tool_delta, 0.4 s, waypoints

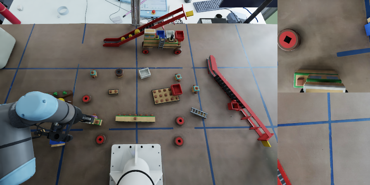R 802 486 271, -10 100 0, 100 10 -1, 88. L -271 613 61, 0 100 -2, -98 0 18, 63. Camera 699, 1 95 32, 100 -1 0

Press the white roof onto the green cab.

L500499505500500500460
